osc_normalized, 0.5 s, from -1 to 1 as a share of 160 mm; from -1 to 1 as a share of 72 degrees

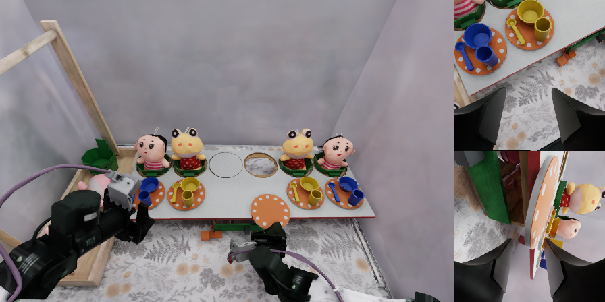R 257 -201 118, 93 -1 -36, 36 -1 93, 40. L 233 187 258, 77 -39 -50, -45 -89 1, 64. Camera -68 -24 810, 70 -3 -71, -1 -100 3

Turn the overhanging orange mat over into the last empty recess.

[0.065, -0.002, -0.012, 0.000, -0.003, 0.001, 0.11, 0.000, 0.000, 0.000, 0.000, 0.000, 0.000, -0.45]
